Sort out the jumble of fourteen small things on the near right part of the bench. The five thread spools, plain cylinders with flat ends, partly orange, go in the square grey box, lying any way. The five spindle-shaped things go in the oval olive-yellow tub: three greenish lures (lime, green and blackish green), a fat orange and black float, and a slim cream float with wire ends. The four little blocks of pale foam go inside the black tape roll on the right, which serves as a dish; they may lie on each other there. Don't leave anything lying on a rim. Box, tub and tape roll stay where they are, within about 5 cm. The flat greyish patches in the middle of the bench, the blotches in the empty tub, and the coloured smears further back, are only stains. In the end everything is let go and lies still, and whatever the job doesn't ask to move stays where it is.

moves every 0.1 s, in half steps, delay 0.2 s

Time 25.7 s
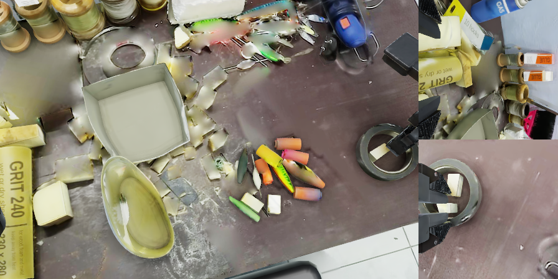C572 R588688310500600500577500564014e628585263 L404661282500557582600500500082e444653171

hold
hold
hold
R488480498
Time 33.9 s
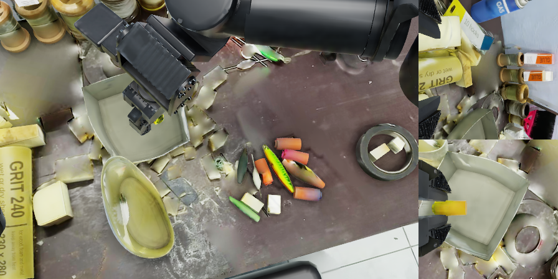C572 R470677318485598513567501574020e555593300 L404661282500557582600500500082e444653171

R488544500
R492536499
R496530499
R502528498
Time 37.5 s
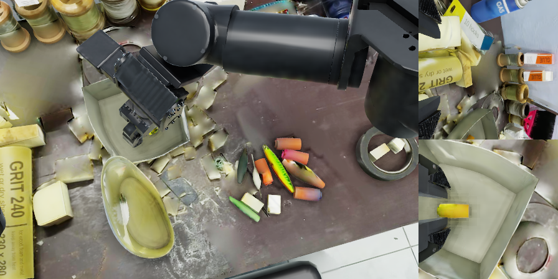C572 R468686318484598512568502573029e553600298 L404661282500557582600500500082e444653171

R553446496494528499500
R558470490494526501500
R565492485492526499507
R565498483492528499507
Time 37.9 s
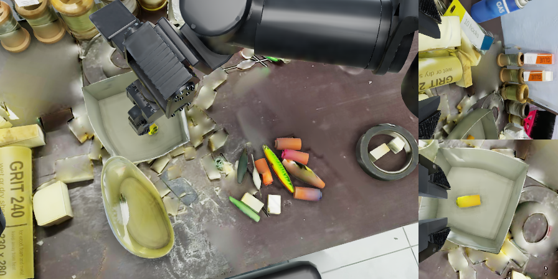C572 R480675316488599510583505556030e566597299 L404661282500557582600500500082e444653171

R563500483494528499510
R565500483494526499507
R563500481492526497509
R567500484494528497506e563486485
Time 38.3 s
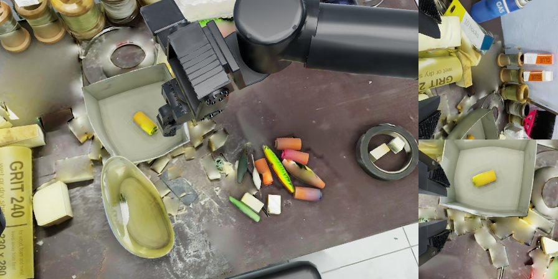C572 R492675314490599507591506541039e578598297 L404661282500557582600500500082e444653171

R565502485494528497509e563482483
R569502486494526497506
R567504484494526497509
R569506484495528495506
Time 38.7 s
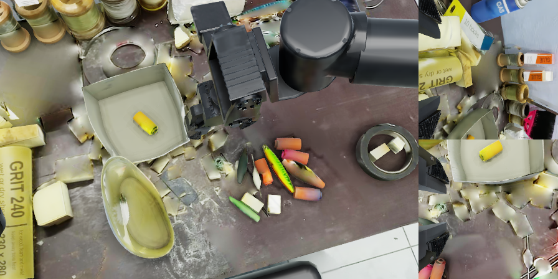C572 R505676311493600505598505521047e591597294 L404661282500557582600500500082e444653171

R565506483495528495509
R565504483495528495507
R563504485496524497508e549484473
R554504488498520498505e542482476
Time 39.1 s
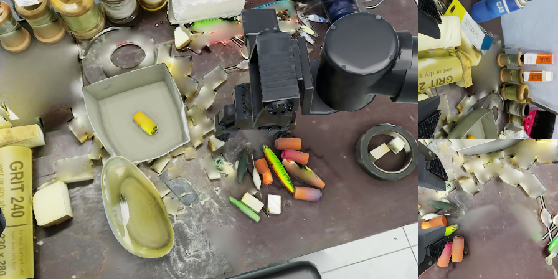C572 R519677308498600502600502500056e602596288 L404661282500557582600500500082e444653171

R542504490499516496500
R532504491498510498500
R529504492498506500500
R525506494
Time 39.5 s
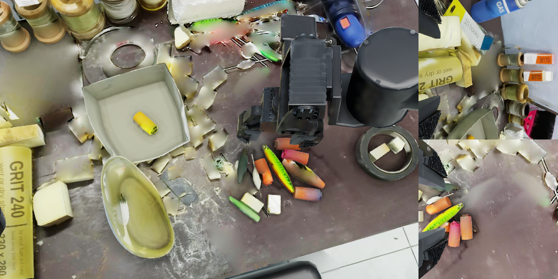C572 R529678306499600501599501488060e609594284 L404661282500557582600500500082e444653171

R519504495498504500500
R513502496
R512502498
R512504498
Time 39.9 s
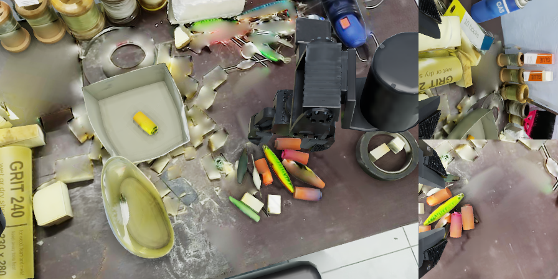C572 R532679305499600500599501486060e612594281 L404661282500557582600500500082e444653171

R513504496
R513502496e507486497
R512502498e507486497
R508500501
